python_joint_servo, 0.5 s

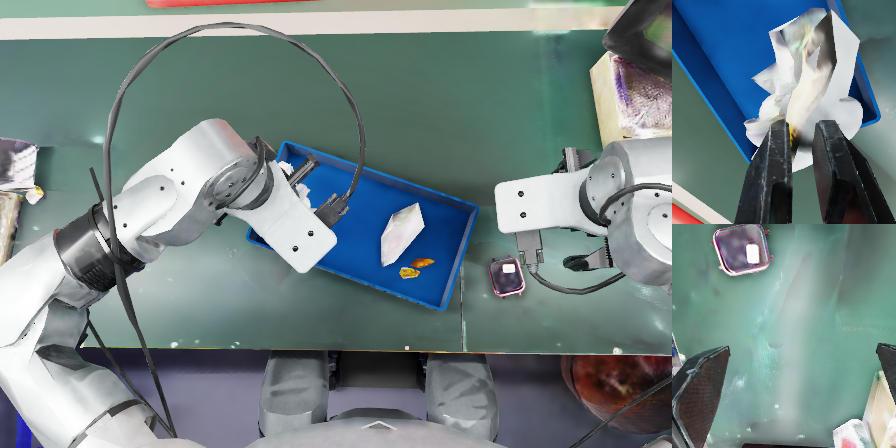R joints -62 -75 61 -23 6 46 77, 240 -201 101, -4 0 -100, 100 6 -4, 81. L joints -69 62 -59 -16 2 8 -84, 257 94 104, -1 -19 -98, -68 72 -13, 9. Camera 148 7 700, 14 6 -99, 1 -100 -6
right.servo_j([-1.082, -1.315, 1.067, -0.405, 0.105, 0.798, 1.347])
right.gripper.move(0.081)
left.servo_j([-1.197, 1.080, -1.034, -0.281, 0.035, 0.143, -1.461])
left.gripper.move(0.009)

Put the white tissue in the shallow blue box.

right.gripper.move(0.082)
left.servo_j([-1.141, 0.940, -1.218, -0.142, 0.118, 0.189, -1.237])
left.gripper.move(0.000)
